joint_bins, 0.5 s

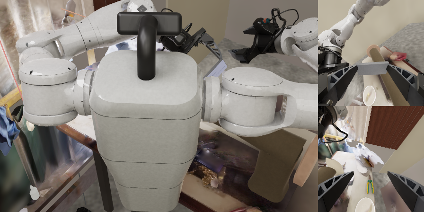R joints -24 9 13 -116 59 6 31, 428 -251 350, 60 64 -48, 80 -55 25, 89. L joints 24 -65 -18 -92 -34 -15 -65, 283 -154 362, -50 -79 -37, -57 61 -55, 83. Camera -574 -55 1093, 69 4 -72, 6 -100 0

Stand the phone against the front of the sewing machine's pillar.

129 128 129 132 125 113 139 253 132 131 122 136 120 123 130 193
